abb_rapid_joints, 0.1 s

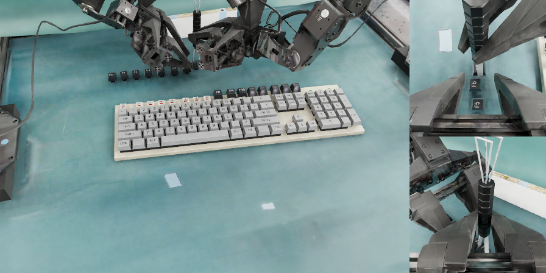R joints -1 34 25 59 -63 -25, 159 41 100, 76 64 -12, 64 -77 -3, 11. L joints 34 18 41 74 -29 -43, 158 61 44, -6 -74 -67, -100 8 0, 32. Camera -447 179 487, 65 -17 -74, -24 -97 1
T_ROB_R: MoveAbsJ [-0.8,34.0,24.5,58.5,-63.3,-24.8], vmax, fine, tool0;
T_ROB_R: g_MoveTo 10.8;
T_ROB_L: MoveAbsJ [34.0,17.8,40.7,74.2,-29.5,-43.4], vmax, fine, tool0;
T_ROB_L: g_MoveTo 31.8;

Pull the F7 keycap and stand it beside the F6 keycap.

T_ROB_R: MoveAbsJ [-1.2,33.9,25.3,58.9,-63.1,-25.0], vmax, fine, tool0;
T_ROB_R: g_MoveTo 0.0;
T_ROB_L: MoveAbsJ [34.3,17.9,40.2,73.7,-29.6,-43.5], vmax, fine, tool0;
T_ROB_L: g_MoveTo 32.5;
